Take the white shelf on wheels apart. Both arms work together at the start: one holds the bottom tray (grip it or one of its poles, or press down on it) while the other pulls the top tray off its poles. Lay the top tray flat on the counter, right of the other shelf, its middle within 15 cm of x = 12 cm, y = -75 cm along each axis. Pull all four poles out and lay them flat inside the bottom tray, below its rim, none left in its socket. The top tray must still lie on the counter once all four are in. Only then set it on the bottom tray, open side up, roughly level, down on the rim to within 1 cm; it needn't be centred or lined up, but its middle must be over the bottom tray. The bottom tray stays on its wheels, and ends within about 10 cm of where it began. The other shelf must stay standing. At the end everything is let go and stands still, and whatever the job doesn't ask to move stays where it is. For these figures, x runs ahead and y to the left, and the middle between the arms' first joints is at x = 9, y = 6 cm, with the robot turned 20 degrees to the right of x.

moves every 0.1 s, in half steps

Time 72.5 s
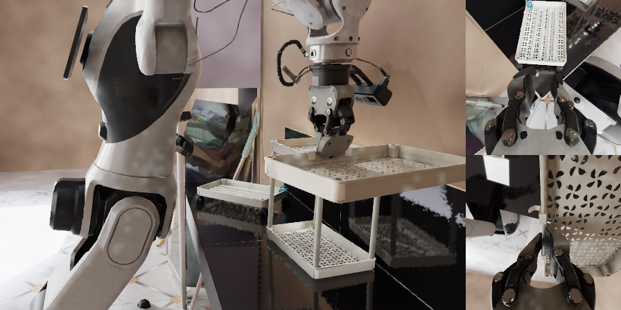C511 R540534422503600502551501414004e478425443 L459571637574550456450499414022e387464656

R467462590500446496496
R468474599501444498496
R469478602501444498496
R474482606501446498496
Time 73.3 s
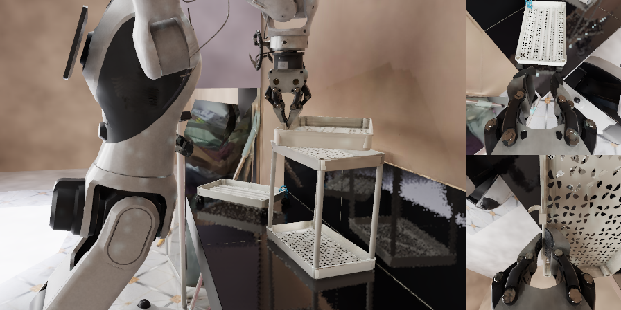C511 R529527464501600505596500473004e464422446 L459571637574550456450499414022e387464656

R486496618501450498496
R488498618500452500496
R489498621500454500496
R489500621500454500496e564496518
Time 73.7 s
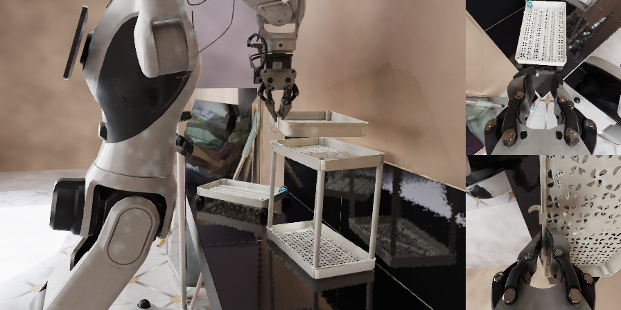C511 R526527489499600505600500507004e472421449 L459571637574550456450499414022e387464656

R487500622500456500496e570498524
R485500626502458501496
R486500624502458501496
R483500625502460501496
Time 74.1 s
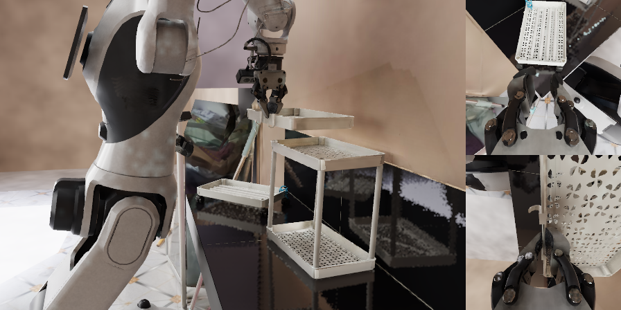C511 R523527514497600505593501535004e485419459 L459571637574550456450499414022e387464656

R480498628504462502496
R476498628504464502496e557504577
R473498629504466502496e554510578
R472496633505468504496
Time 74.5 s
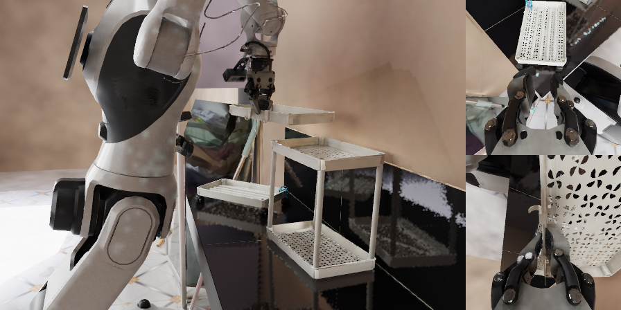C511 R518526540495600507582501557004e495420475 L459571637574550456450499414022e387464656

R470496632505470504496
R467500633506472502496
R465504633505472504496
R465528624505474504496e549548591
